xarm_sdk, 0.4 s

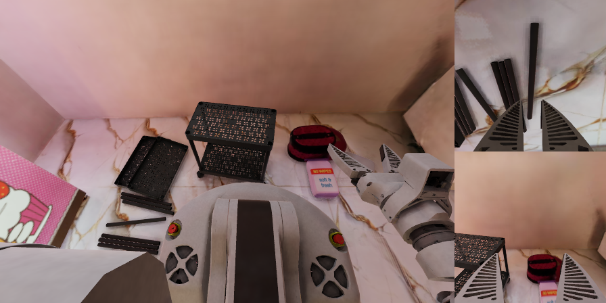R 339 -263 539, 94 -1 -35, 0 -100 2, 119. L 51 491 121, 9 32 -94, -98 18 -3, 35. Base. Head 5 55. Camera 39 32 950, 56 9 -82, 7 -100 -6
right.set_servo_cartesian([339.4, -262.9, 538.6, 176.6, -69.3, 3.3])
right.set_gripper_position(841)
left.set_servo_cartesian([51.2, 490.6, 120.9, -177.9, 19.4, -99.6])
left.set_gripper_position(246)
base.move(0.0, 0.0, 0.0)
head.move(5.5, 55.3)

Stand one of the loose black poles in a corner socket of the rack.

right.set_servo_cartesian([339.4, -262.9, 538.5, 176.6, -69.3, 3.3])
right.set_gripper_position(840)
left.set_servo_cartesian([48.8, 512.8, 65.5, -180.6, 22.4, -103.3])
left.set_gripper_position(256)
base.move(-0.1, -0.1, 0.0)
